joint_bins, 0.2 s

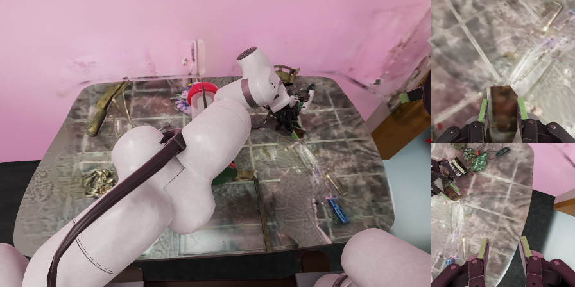R joints -49 -18 17 -139 35 131 -74, 459 -538 307, 39 16 -91, 38 -92 0, 45. L joints 124 -73 -147 -50 -78 110 109, 525 -311 47, -30 -56 -77, -88 48 -1, 40. Camera 5 9 855, 51 -4 -86, -5 -100 1

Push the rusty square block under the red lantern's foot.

128 128 128 128 128 128 128 128 128 128 128 128 128 128 128 0
